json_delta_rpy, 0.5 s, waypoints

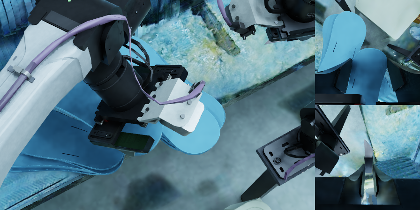R 152 -321 194, 9 1 -100, 96 -27 8, 17. L 123 -3 198, -48 -32 -82, -60 80 4, 81. Camera -80 89 804, 34 -19 -92, -48 -88 1

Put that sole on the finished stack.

{"right": {"position": {"x": 0.7, "y": 0.1, "z": 0.3}, "rotation": {"roll": -0.3, "pitch": 0.0, "yaw": -0.6}, "grip": 0.13}, "left": {"position": {"x": 17.4, "y": 73.3, "z": -27.3}, "rotation": {"roll": -1.4, "pitch": -0.4, "yaw": 5.0}, "grip": 0.68}}
